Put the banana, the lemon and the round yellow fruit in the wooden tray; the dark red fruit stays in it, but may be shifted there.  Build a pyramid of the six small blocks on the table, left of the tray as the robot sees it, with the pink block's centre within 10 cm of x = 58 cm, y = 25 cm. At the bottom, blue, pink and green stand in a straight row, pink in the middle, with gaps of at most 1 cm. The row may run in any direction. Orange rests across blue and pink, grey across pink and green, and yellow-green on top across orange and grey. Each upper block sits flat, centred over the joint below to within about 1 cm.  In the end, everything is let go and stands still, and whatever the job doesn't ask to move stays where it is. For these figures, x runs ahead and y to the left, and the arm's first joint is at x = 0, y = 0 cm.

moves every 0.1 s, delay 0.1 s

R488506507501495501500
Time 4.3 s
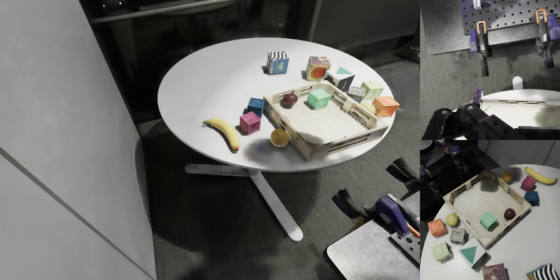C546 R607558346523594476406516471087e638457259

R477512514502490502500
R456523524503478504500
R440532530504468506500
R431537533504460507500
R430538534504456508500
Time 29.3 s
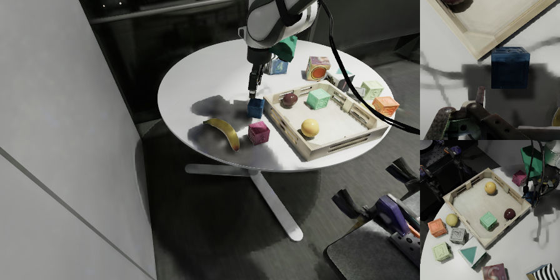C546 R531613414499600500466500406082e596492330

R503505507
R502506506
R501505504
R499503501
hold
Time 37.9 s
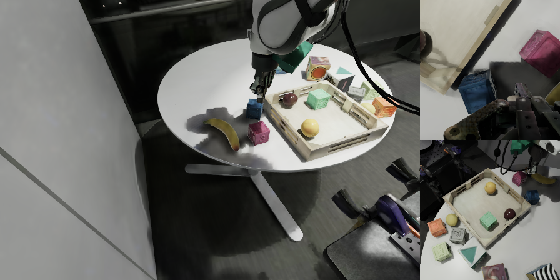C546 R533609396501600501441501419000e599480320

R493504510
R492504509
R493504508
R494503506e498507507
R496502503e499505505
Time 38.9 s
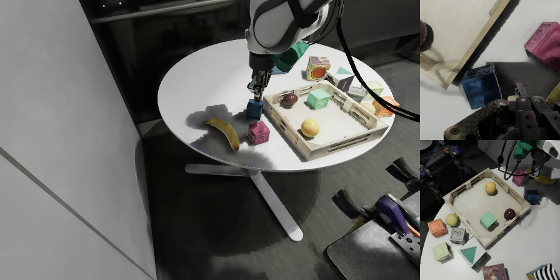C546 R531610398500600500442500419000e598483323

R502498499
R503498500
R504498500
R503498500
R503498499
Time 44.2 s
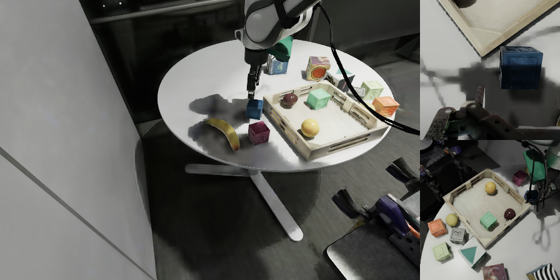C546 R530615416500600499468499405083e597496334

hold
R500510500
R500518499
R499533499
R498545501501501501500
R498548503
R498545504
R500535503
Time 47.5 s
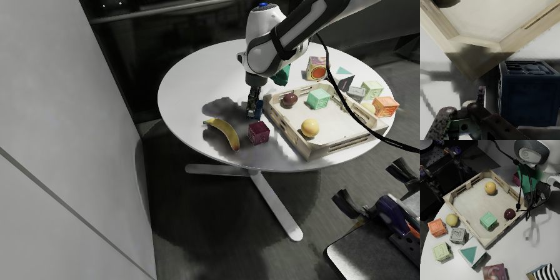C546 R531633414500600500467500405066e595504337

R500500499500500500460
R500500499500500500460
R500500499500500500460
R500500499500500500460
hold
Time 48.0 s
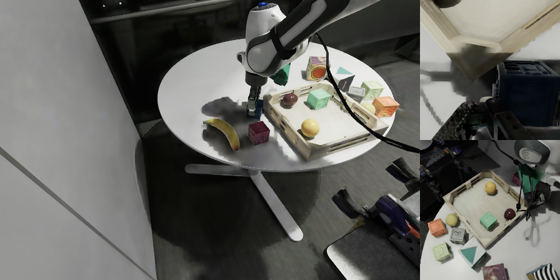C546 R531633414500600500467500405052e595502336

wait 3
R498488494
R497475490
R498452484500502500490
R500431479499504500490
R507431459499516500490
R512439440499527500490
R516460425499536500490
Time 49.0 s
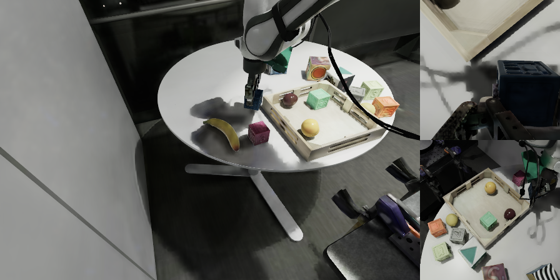C546 R528615409500600501456501410052e596493330

R519477419498541500490
R518490422499544501490
R517497426500546501490
R514509429501544502490
R512518429501541502490
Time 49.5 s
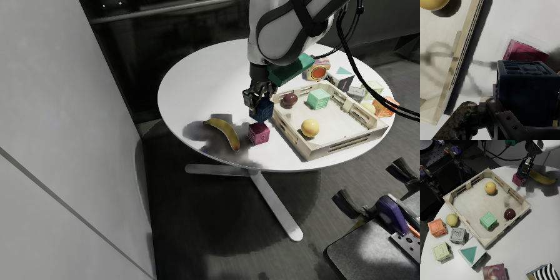C546 R531613381503600499416502446052e597479317

R509531446501528502490
R508541464501517502490
R507538485501509503490
R506535499500505503490
R504526506500503503490
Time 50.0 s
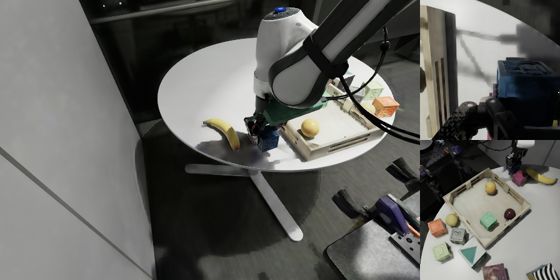C546 R533626366502600499406502466052e593478312

R501518507500503502490
R499511509500502503490
R498507511500502503490
R498504510500501503490
R498502509
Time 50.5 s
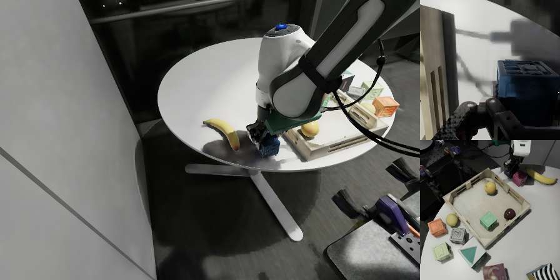C546 R535632367503600499405502468052e591481315

R497501507
R497500506
R497500505
R497500505
R498501505
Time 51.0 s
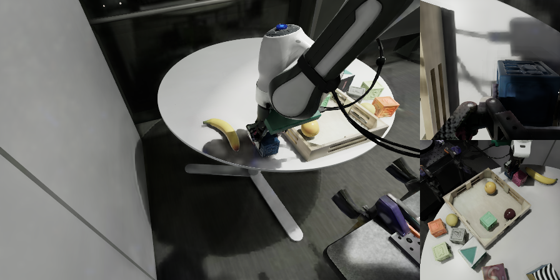C546 R535632368502600499405501468052e591482315

R499501504
R499501502
hold
hold
hold
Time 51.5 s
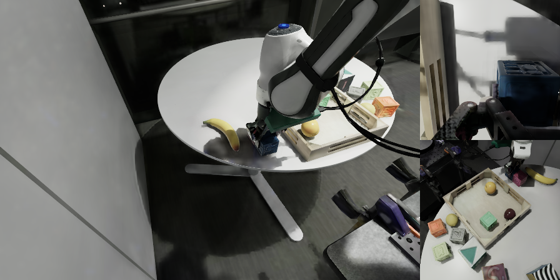C546 R534632369500600499405500468052e591482316

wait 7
R499501499
R499502500
R499502500500501500516
R500502500500501500516
R500502500500500500516
R500502500501500500511
hold
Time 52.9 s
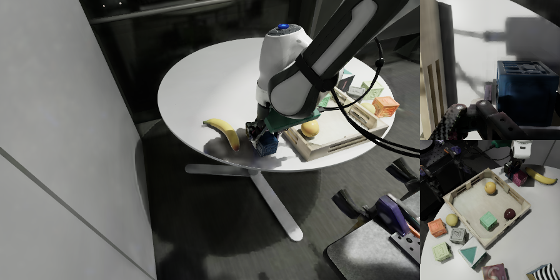C546 R534632369500600499405500468068e591482316

hold
hold
hold
hold
hold
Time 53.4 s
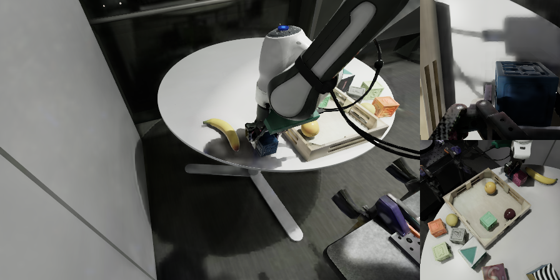C546 R534633369500600499405500468068e591482316

R501499501
R503487500500501499515
R504476499500501499515
R500454502500500499514
R496434503
R479434515499495499481
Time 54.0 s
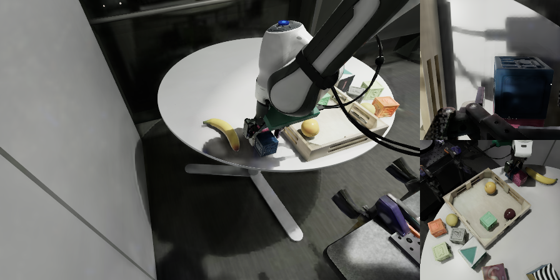C546 R533626370499600500405499468083e592481315

R463442526500491499481
R446466538500486499482
R435489547499484498500
R436506547499485498500
R441518546499487497500
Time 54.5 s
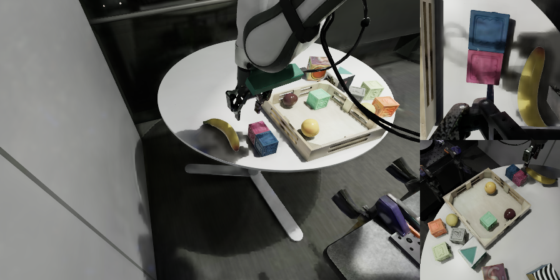C546 R515609381498600500410499456064e591481314

R461519534499491497500
R478514522499494498500
R491506513500496498500
R499498507500497498500
R502494504500498498500
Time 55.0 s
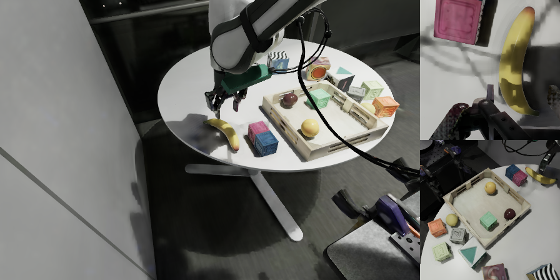C546 R504616389498600500413499451064e584493320

R503493503499498498500
R503495502
R503497502
R503499502
R502501501
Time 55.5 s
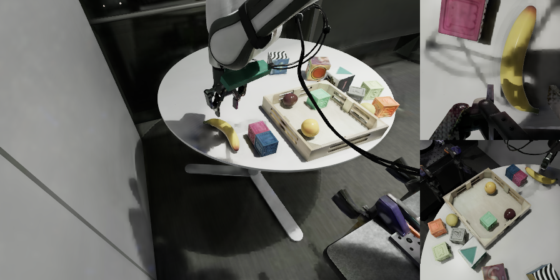C546 R505614390500600500414500449064e584493321

hold
hold
R500501498
hold
hold
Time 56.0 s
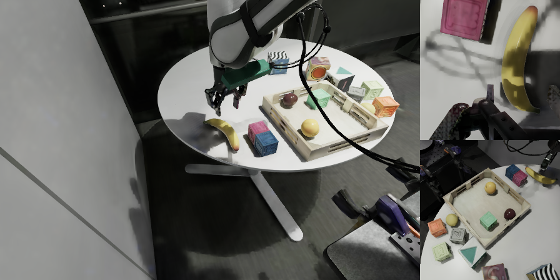C546 R505614390500600499414500449064e585494321

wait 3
R499514499501501500500
R497528499501502500500
R496544499
R494555501
R494550501
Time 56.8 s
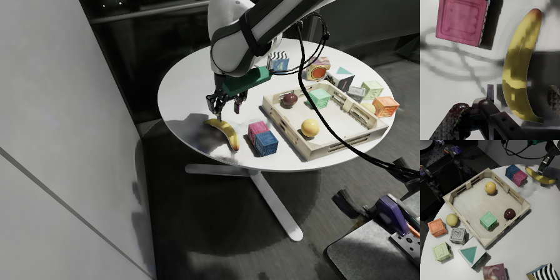C546 R506623389501600498414500449064e583497323

R495540502502502500500
R496525503502502500500
R497515503503502501500
R496506505503502501500
R496502505503502501500
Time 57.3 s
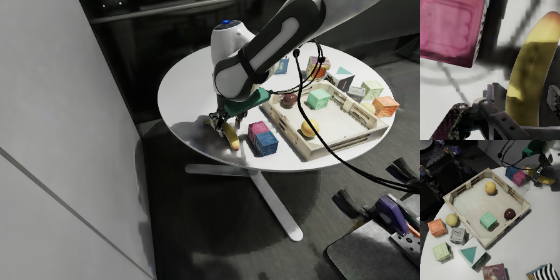C546 R506634387501600498414500449064e581503325

R496500504503502500500
R496500504503502500500
R496500504502502500500
R496500504502502501500
R497500505502502500500
R498500504
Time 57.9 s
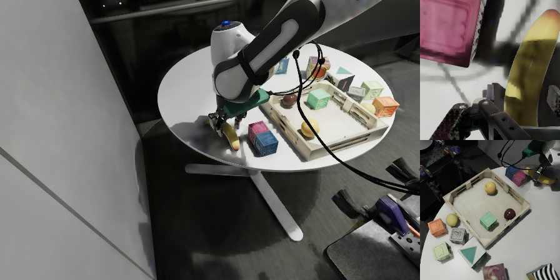C546 R506634387500600499413500450064e581503325

R499501503
R499501502
R499501502
hold
hold
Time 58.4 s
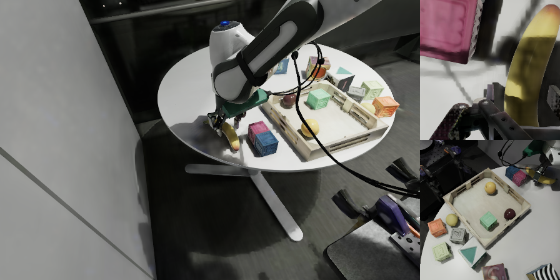C546 R505634388501600500413501451064e580504324

hold
hold
hold
hold
R501500499500500500460
R501500499500500500460
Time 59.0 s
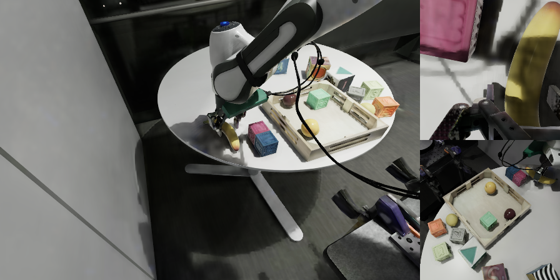C546 R505635389501600500413501451062e580504324

R501500499500500500460
R501500499500500500460
R501500499500500500465
R501500499500500500466
R501500499500500500467
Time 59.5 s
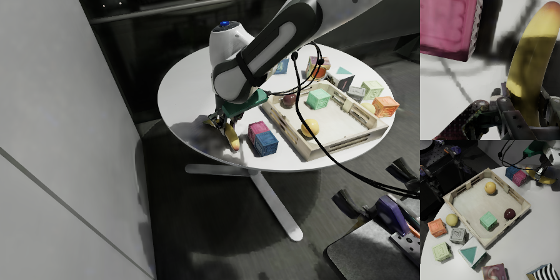C546 R505634389501600500413501451033e580503324

R501500499500500500467
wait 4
R504487496
R506475494
R510450495
R513428495
R536423498499498500490
R558429501499496499490
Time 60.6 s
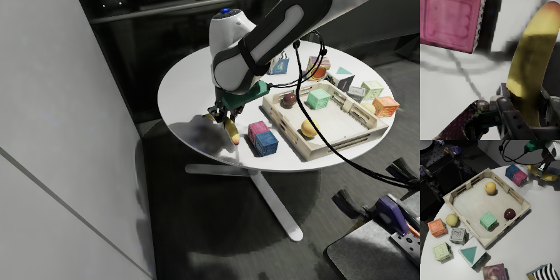C546 R506622389500600501413501451033e584496322

R580450503498493499490
R592468503498491499490
R595482502498489500490
R592489502499488501490
R589491500499488501490
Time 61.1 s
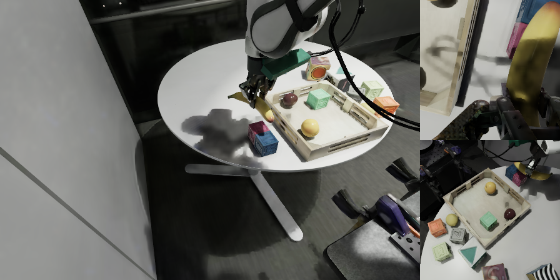C546 R537610394502600500418502443033e599480319

R587490500500487502490
R586488500500487502490
R586486501500488502490
R585489503500489502490
R583492505500489502490
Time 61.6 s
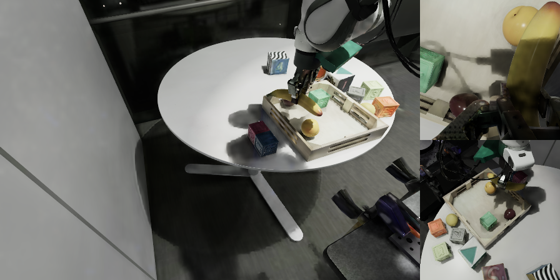C546 R570610397502600499427501432033e612472318

R574508507500491502490
R565524508500492503490
R541540506500495503490
R519552504500497503490
R503551502500498503490
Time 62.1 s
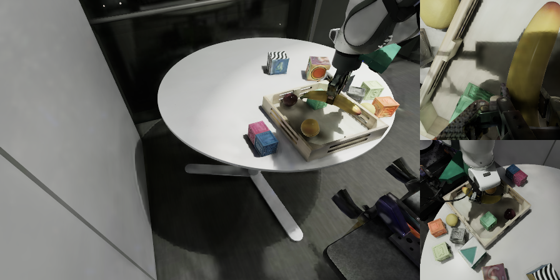C546 R595619400502600500432501426033e619472321

R495545501
R494531502
R494519504
R493510504
R493507503
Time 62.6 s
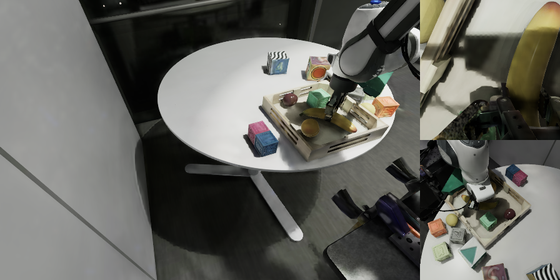C546 R596633397502600499433501426033e617478328

R492504504
R493503503
R493503503
R494503503
R494503503
R494503503
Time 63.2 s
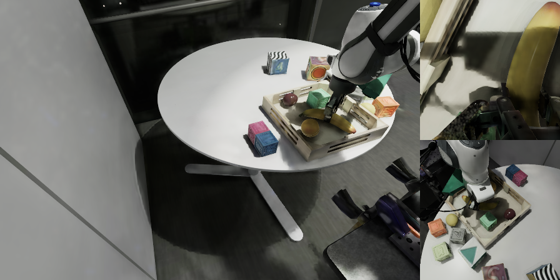C546 R595633397501600500433501426033e617479329

R494503503
R495503503
R496503502
R497503502
R497503502
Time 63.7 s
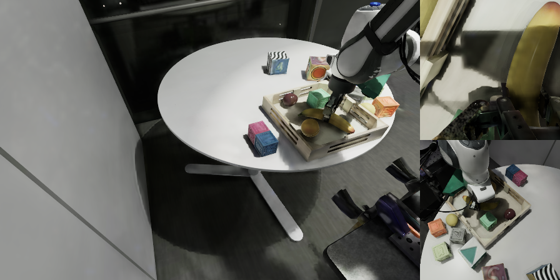C546 R594633398500600500434500425033e617479329

R498503501
R499503500
R500503500
R500503499
R500503499
R500503499500500499516
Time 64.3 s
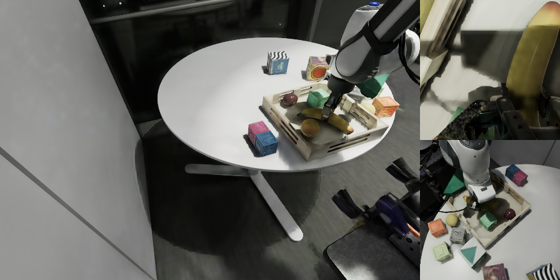C546 R594633398500600500433500425033e616480329

R500503499500500499516
R500503499500500499516
R501502500500500499510
R503498502
R504494503
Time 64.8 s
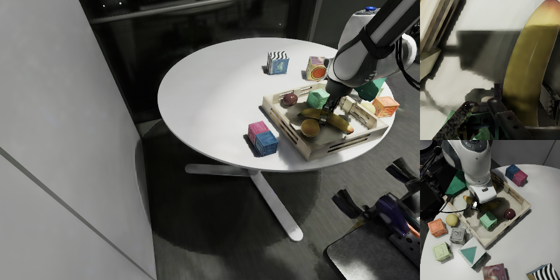C546 R593635398500600500434500425049e616481330

R504493502
R504494500
R502494499
R501495498
R501495497
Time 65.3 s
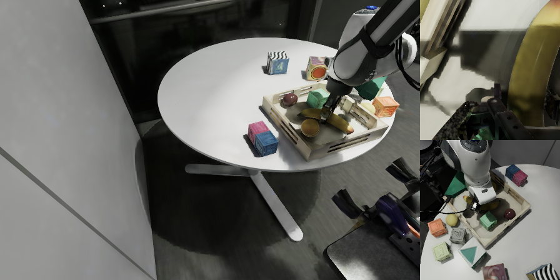C546 R594635399500600500434500425049e616480330

R501485496500500500515
R502476493499500500515
R503456494499500500514
R503439495
R503436509499510500519
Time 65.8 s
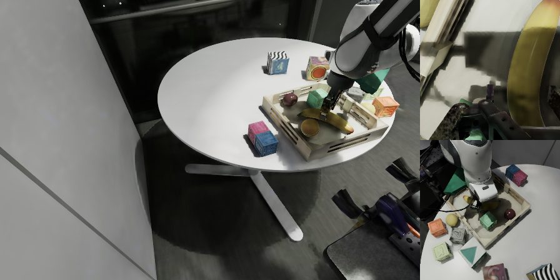C546 R593626400500600500434500425064e617477326

R503440522499520500518
R501462538499530500517
R498483552499535500505
R495505553499533501500
R493520551499528501500
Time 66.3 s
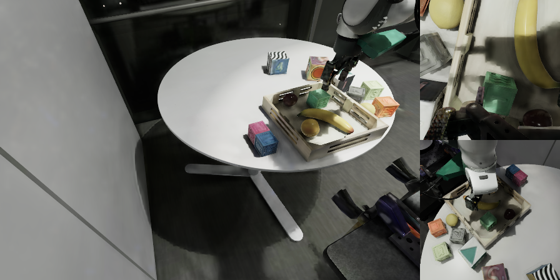C546 R594607412501600501412501452083e619472320

R494525537498518501500
R495523524498510500500
R497517513498504500500
R497511507
R498507504
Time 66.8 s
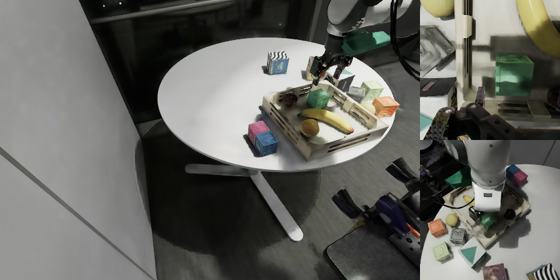C546 R593611420501600501406502465083e616477327

R499506504
R499506504
R499507503
R499506502
R500503501
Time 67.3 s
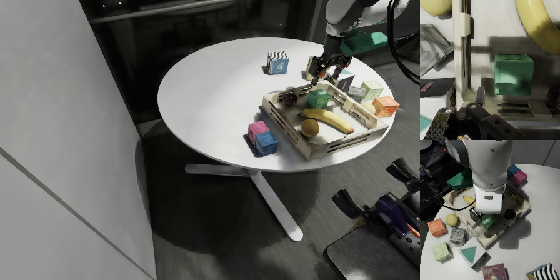C546 R592613421501600500406501466083e616478328

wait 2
R500498499
R500498499
R500498499
R500498499
R501498499
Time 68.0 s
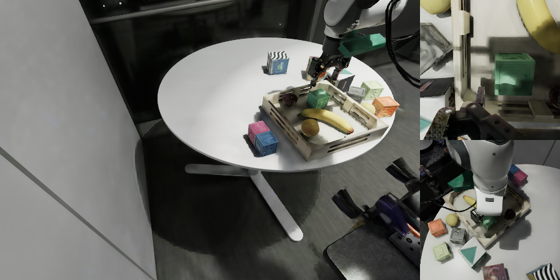C546 R592613421501600500406501466083e615479328

R501498499
R501498499
R500498499
R500498498
R500498498
R500499498
R500499498
R500500498
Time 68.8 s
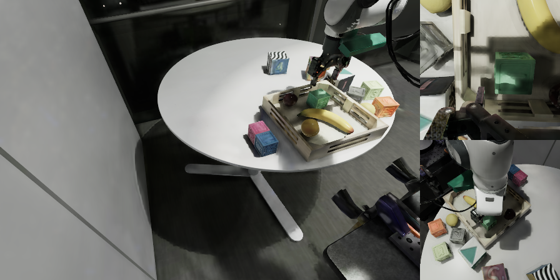C546 R592613421501600500406501466083e615479329

R501500498
R501500498
R501510500
R501519503
R501534504
R500547507
R500550508
R499548508
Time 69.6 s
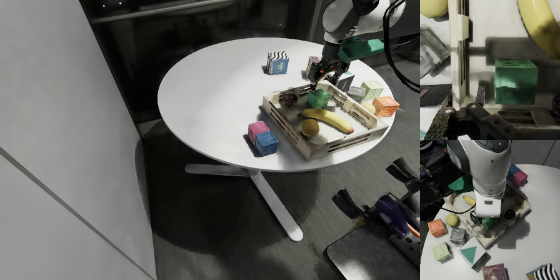C546 R593621420501600498406501466083e614482331

R498537507
R497527506
R496516507
R495510508
R495507508
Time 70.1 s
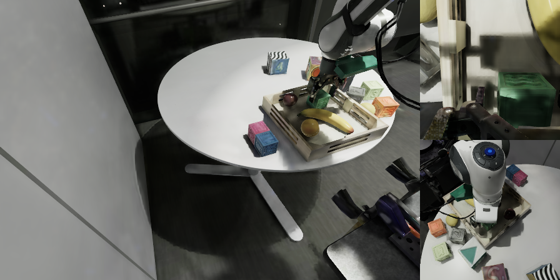C546 R594629418502600498406501466083e613486334

R495507508
R495507508
R496507507
R497507506
R499506505
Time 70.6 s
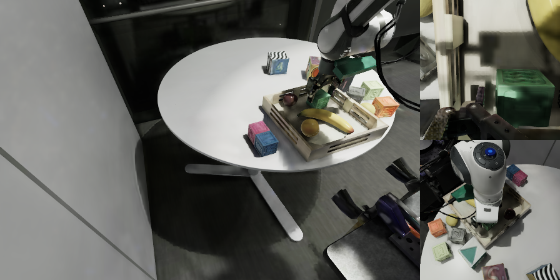C546 R593630420501600500406501466083e613487335

R500503503
R501501502
hold
R500498499
R500498498
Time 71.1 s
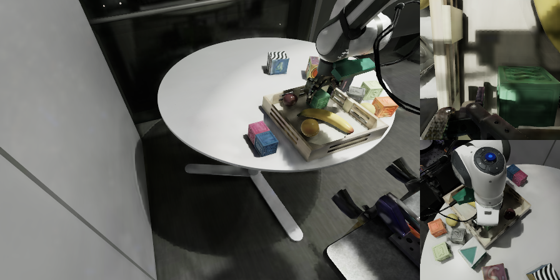C546 R593631421501600500406501466083e613488336

R499498498
R500498498
R500498498
R501498498
R501498498
R501498498
R501498498
R501498498
R501498498
R501498498
R501498498
R501499498
R501499497
R501500497
R501500497
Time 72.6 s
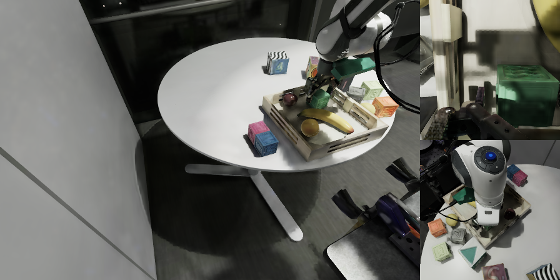C546 R593631421500600500406500466083e613488336

hold
hold
hold
hold
hold
R500500501500500500460
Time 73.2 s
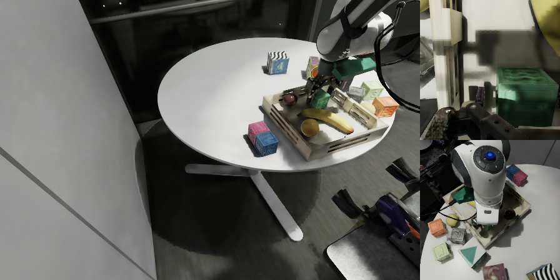C546 R593631420500600500406500466083e613488336

R500500501500500500460
R500500501500500500460
R500500501500500500460
R500500501500500500460
R500501501500500500460
